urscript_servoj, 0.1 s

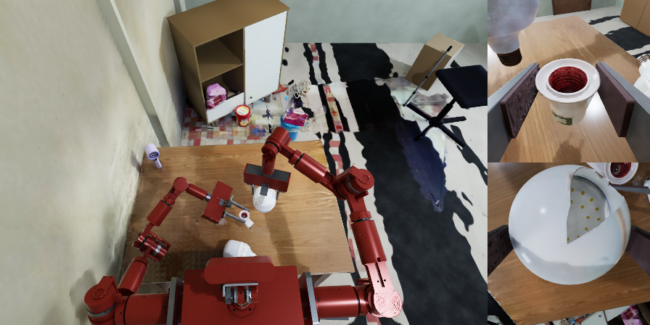R joints 11 96 15 -49 90 108 -106, 416 -105 236, 0 -1 -100, 30 95 -1, 91. L joints 30 94 -48 -59 -98 81 68, 374 -19 122, -33 -85 -40, -93 37 -2, 44. Camera -93 -12 1263, 54 -1 -84, -4 -100 -1
servoj([0.1980, 1.6806, 0.2597, -0.8561, 1.5660, 1.8821, -1.8482]) # right
rq_move(7) # right
servoj([0.5306, 1.6365, -0.8309, -1.0235, -1.7041, 1.4124, 1.1809]) # left
rq_move(135) # left

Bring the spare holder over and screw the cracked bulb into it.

servoj([0.1971, 1.6856, 0.2606, -0.8561, 1.5667, 1.8812, -1.8485]) # right
rq_move(66) # right
servoj([0.6198, 1.7025, -0.8043, -0.9924, -1.6027, 1.1987, 1.1679]) # left
rq_move(201) # left
